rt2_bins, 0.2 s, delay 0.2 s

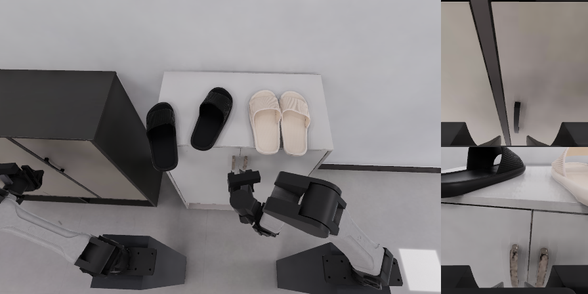R 296 6 -96, 95 20 -22, 21 -98 -1, 27. L 291 756 -152, 91 13 -39, 13 -99 -2, 33. Camera -33 37 736, 46 3 -89, 4 -100 -1

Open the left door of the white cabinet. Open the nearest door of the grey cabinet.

0 128 128 128 127 128 128 162 128 129 127 128 128 128 137
